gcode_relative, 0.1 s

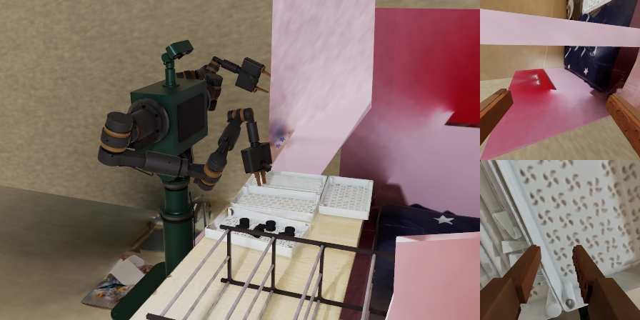R 367 42 64, 22 -9 -97, -32 -95 1, 25. L 254 497 373, 94 1 -35, -35 2 -94, 72. Camera 897 -1678 814, -32 88 -34, 94 34 0

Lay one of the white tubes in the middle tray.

T1 G91 G1 X-15.3 Y22.3 Z-0.2 A0.6 B0.1 C5.4 S24.0
T2 G91 G1 X0.0 Y0.0 Z0.0 A0.0 B0.0 C0.0 S71.1
